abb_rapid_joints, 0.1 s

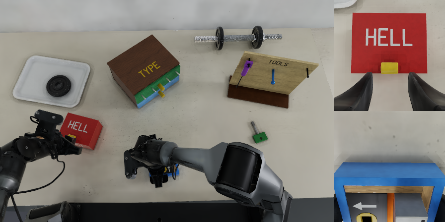R joints 67 118 -72 -4 55 -27, 156 13 18, 1 -15 -99, 99 11 -1, 88. L joints 12 64 -27 -21 37 43, 222 299 119, 40 -12 -91, -29 -96 0, 40. Camera -1 -4 865, 38 -2 -92, -3 -100 1
T_ROB_R: MoveAbsJ [67.1,118.0,-72.5,-3.9,54.7,-27.1], vmax, fine, tool0;
T_ROB_R: g_MoveTo 88.0;
T_ROB_L: MoveAbsJ [11.8,63.6,-26.8,-20.9,36.8,43.1], vmax, fine, tool0;
T_ROB_L: g_MoveTo 40.2;

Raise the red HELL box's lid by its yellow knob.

T_ROB_R: MoveAbsJ [67.1,118.2,-72.8,-3.9,54.8,-27.1], vmax, fine, tool0;
T_ROB_R: g_MoveTo 104.3;
T_ROB_L: MoveAbsJ [11.4,63.9,-29.3,-19.0,40.0,40.5], vmax, fine, tool0;
T_ROB_L: g_MoveTo 39.8;
